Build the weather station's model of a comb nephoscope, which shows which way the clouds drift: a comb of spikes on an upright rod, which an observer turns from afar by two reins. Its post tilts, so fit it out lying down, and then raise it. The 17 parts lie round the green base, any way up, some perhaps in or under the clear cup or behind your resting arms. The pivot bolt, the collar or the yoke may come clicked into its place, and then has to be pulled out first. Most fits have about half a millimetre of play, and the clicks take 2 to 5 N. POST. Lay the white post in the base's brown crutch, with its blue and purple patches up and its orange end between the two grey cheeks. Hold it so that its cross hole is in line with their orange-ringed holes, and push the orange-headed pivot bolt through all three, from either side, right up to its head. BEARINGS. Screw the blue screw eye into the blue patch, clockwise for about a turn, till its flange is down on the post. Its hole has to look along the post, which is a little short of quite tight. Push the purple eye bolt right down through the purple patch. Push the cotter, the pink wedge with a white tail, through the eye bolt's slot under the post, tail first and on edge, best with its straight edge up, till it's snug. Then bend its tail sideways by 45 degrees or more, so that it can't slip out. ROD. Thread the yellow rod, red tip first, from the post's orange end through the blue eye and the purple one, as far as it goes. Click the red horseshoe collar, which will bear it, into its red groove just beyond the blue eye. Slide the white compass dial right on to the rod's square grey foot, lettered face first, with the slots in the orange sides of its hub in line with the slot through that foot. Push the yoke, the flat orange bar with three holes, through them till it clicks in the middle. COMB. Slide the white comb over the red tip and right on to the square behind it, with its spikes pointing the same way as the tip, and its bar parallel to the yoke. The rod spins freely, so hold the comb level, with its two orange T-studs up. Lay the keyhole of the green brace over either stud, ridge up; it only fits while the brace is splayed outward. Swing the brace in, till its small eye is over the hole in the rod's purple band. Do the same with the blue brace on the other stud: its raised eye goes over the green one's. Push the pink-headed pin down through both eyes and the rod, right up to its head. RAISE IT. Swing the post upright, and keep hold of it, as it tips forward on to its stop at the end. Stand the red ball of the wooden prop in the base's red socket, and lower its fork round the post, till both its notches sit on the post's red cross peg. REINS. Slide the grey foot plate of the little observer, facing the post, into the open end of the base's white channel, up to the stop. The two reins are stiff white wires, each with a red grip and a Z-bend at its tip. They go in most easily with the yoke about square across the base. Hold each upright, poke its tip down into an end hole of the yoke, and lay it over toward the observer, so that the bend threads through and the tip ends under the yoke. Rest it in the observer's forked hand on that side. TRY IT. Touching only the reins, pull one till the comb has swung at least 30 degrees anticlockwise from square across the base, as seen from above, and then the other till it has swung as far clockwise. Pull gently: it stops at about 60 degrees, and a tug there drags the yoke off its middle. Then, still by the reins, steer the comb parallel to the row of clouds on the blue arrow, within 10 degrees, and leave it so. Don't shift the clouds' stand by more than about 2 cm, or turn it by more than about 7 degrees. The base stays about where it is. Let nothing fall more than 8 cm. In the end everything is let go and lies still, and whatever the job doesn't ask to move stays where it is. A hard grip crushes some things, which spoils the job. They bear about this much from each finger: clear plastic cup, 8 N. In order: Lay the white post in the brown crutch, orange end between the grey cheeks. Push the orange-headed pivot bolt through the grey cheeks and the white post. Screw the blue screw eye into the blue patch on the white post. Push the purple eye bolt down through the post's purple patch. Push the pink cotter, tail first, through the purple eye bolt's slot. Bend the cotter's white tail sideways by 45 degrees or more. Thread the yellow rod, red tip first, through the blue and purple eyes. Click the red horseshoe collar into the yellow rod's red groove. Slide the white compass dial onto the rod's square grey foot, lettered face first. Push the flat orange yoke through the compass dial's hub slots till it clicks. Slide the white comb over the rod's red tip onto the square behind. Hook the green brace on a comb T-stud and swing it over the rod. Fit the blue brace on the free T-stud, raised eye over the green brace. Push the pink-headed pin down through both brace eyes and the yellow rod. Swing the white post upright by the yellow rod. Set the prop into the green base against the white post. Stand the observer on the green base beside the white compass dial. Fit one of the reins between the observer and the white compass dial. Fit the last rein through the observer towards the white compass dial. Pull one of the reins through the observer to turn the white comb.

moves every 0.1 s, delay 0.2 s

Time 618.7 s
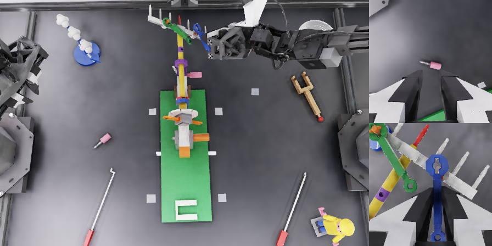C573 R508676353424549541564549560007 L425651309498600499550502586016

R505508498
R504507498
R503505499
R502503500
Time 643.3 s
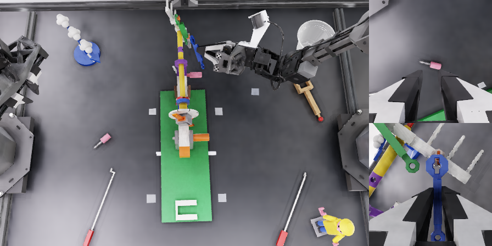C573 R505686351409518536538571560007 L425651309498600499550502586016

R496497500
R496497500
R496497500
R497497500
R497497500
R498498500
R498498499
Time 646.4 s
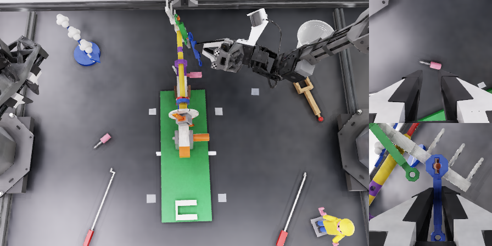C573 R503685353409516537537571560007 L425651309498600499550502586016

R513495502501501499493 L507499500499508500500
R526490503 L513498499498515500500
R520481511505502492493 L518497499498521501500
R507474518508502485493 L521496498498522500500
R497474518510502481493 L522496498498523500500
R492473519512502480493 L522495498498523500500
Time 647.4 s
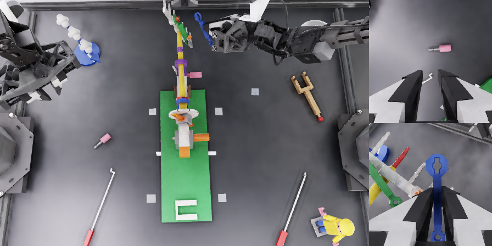C573 R509678363420539546560545566007 L435651308494600494583508555016

R495482506505498480493 L521495497498523499500
R496481502504497481493 L521495497498523500500
R497479497502495481493 L521495497498523500500
R497477493500494481493 L521494497498523500500
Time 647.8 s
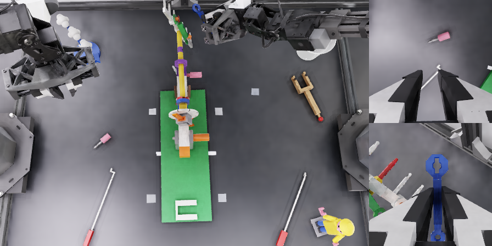C573 R509676368433556549569521570007 L442650308492599493595510529016

R499474489501492481493 L521494497497523499500
R499472485501489481493 L521494497497523499500
R499469481499487483493 L521494497498523499500
R500469478496486484493 L521493497498523499500
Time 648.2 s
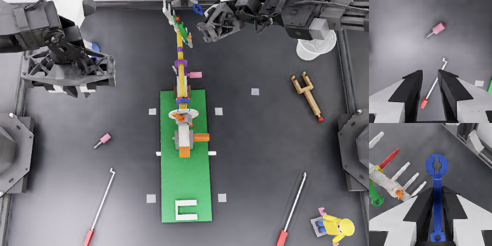C573 R510672366446573543566504575007 L448649307488599491599512500016

R501467474495485486493 L521493497498523499500
R502466471495484488493 L521493498498523499500
R499473479497489494493 L521493498498523499500
R496481488499495499493 L521492497498523499500
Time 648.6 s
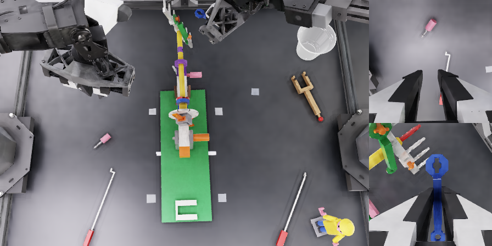C573 R513665359458586531552495585007 L455649307485598491595512472016

R495487495 L521492497498522499500
R495488496 L521492497498523499500
R495487496 L520492497498523498500
R495487496 L520491497498523498500
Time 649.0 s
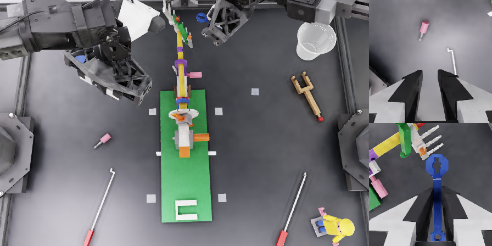C573 R514663356461588526547495588007 L462648307481598491583511446016

R496490497 L520491497499523498500
R498494498 L521490497499523498500
R499498499 L521490496498523498500
L520490497498523499500
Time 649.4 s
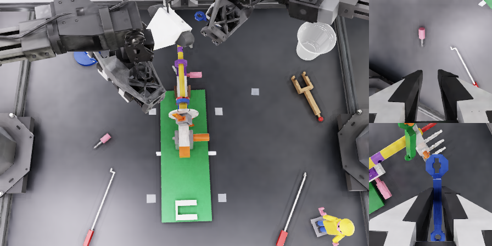C573 R513660355459588526546495589007 L468648307479597493565509424016

L520490496498523498500
L520490497498523498500
L522491496498523498500
L523491497498523498500
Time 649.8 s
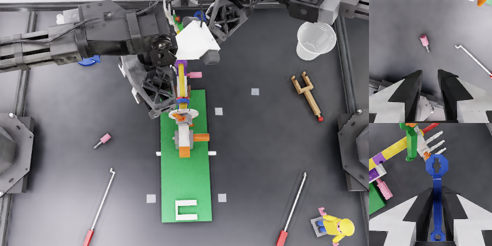C573 R512660355459587526546495589007 L475647307476597496541506409016

L529498496498522498500
L534505496498520498500
L525502496499514497500
L523507496500507497500
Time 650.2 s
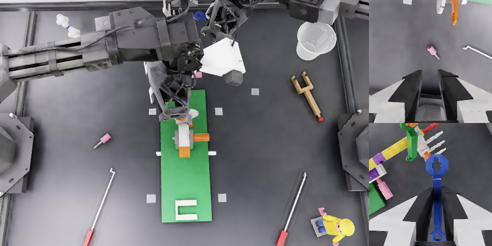C573 R512660355459587526546495589007 L484649308474597499515502401016

L524510497501503496500
L525514497500502497500
L522509496500502496500
L519505496500502496500
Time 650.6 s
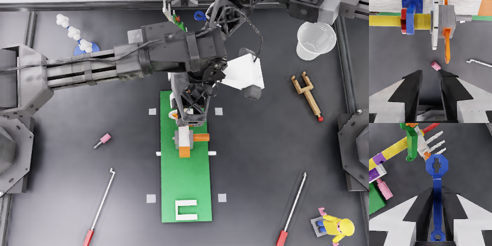C573 R512660355459587526546495589007 L492656308473596500507502400016

L516502496500502496500
L514499496500502496500
L512497496500502496500
L509494496500501496500
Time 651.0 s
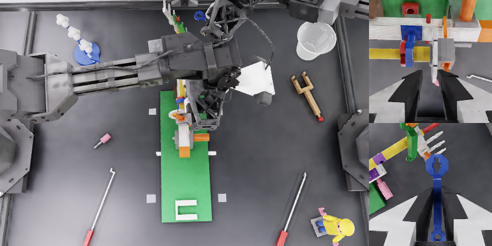C573 R512660355459587526546495589007 L498662308473596500506502400016

L508493495500501496500
L508493495500501496500
L509492495501502496500
L508492495501502496500
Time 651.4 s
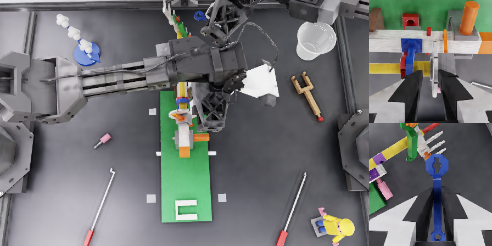C573 R512660355459587526546495589007 L500665308473596500506501400016

L506490495500501497500
L504488496500501497500
L503486496500501496500
L503485496500501496500
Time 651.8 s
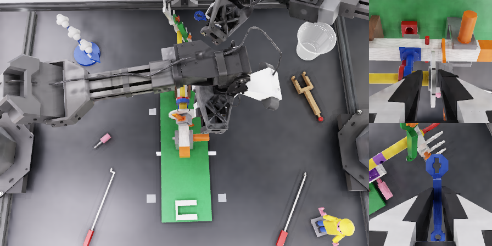C573 R512660355459587526546495589007 L502667308473596500505502400016

L503485496500501496500
L503486497500501496500
L502487497500501496500
L501488497500501497500
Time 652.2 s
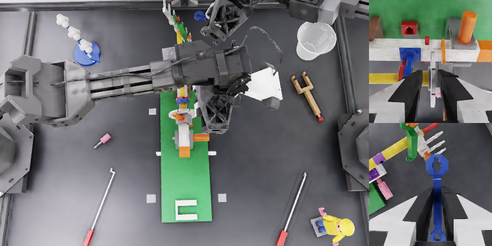C573 R512660355459587526546495589007 L502667307474596500505502400016

L501489498
L500494499
L500496500
L500497501
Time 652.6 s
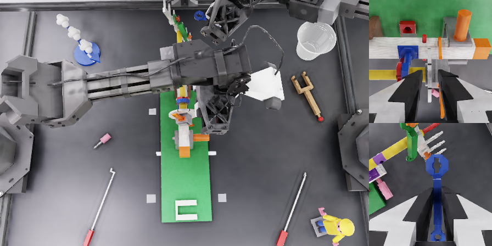C573 R512660355459587526546495589007 L503665307476597500505501400016

hold
hold
hold
hold
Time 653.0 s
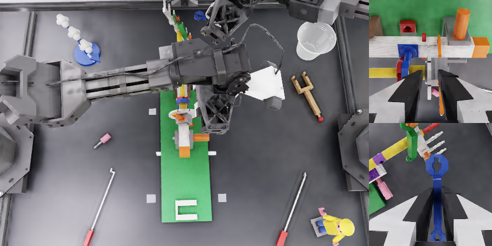C573 R512660355459587526546495589007 L503664307476597500504501400016

L499506501
L498510501500499499500
L496512501
L496511502
L497510502
L497510502
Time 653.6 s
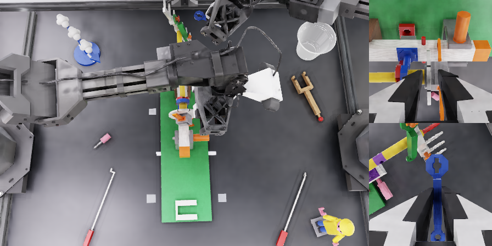C573 R512660355459587526546495589007 L502666306478598500504501400016

L496511502
L496511502
L496509502
L497508502
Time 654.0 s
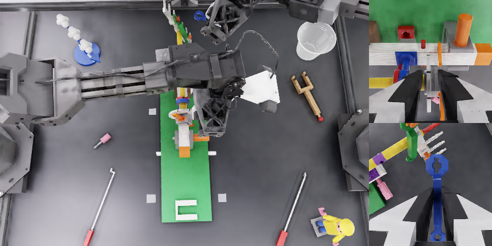C573 R512660355459587526546495589007 L502669306478598500504501400016

L497506502
L497505501
L497503502
L498503502
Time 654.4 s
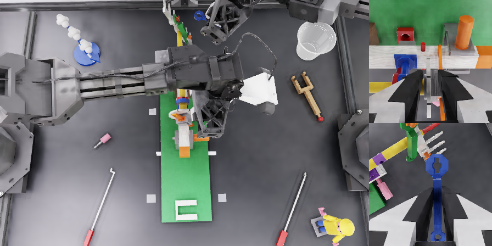C573 R512660355459587526546495589007 L501670306478598500504501400016

L498503502499499501484
L498503502499499501484
L498503501500499501495
L498503501
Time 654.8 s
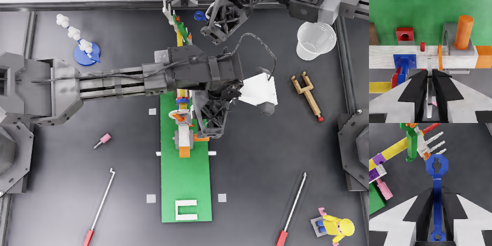C573 R512660355459587526546495589007 L501670306478598500504501400005

L499503501
L499503501
L499503501
L499503500
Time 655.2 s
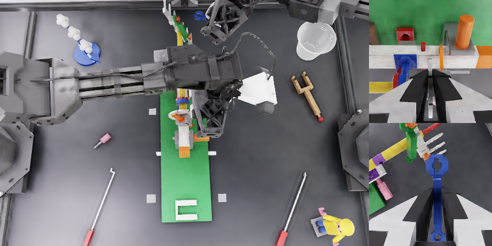C573 R512660355459587526546495589007 L501670306478598500504501400004

L500502500
L500502501
L499502500
L499502501
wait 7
L500500500500500495497
L499498500501500489497
L499497500501500486497
L500497500501500485497
L500497500500500484497
L500497500500500484497
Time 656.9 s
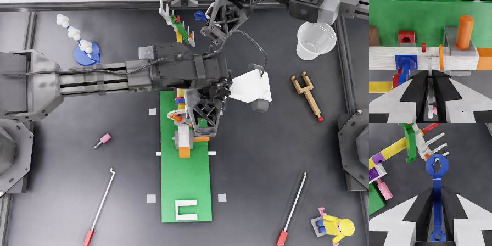C573 R512660355459587526546495589007 L500670306490599501505501400004

L500497500500500484497
L500497500501500484497
L500498500501500485497
L500497500501500484497
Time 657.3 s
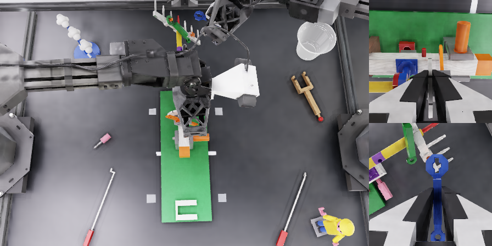C573 R512660355459587526546495589007 L499669306509600501505501400004

L499498500501501485497
L500498500501501484497
L500498500501501484497
L499498500501500484497
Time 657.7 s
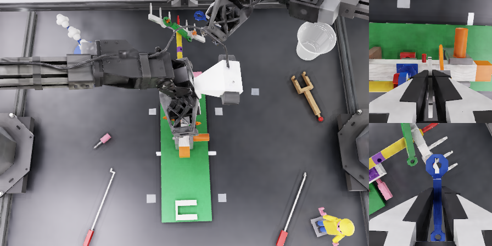C573 R512660355459587526546495589007 L499669306527596503506501400004

L499499500500500485497
L499498500500500485497
L500499499501500485497
L500499500501500484497
